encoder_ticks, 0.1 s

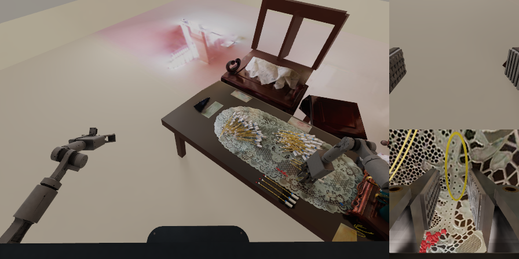R joints -88 76 102 -62 38 71 82, 441 -528 16, 2 6 -100, -100 7 -1, 25. L joints 75 103 -95 -78 10 44 -18, 600 452 177, 72 2 -69, 1 -100 -2, 81. Torso joints 14. Base. Camera 64 2 912, 61 1 -79, 0 -100 -1
1052,2908,3205,1337,2486,2857,2976,25,2896,3222,970,1158,2162,2554,1838,81,14,0,0,2048

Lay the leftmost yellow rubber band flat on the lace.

1052,2908,3205,1334,2486,2862,2977,27,2896,3222,970,1158,2162,2554,1838,81,14,0,0,2048
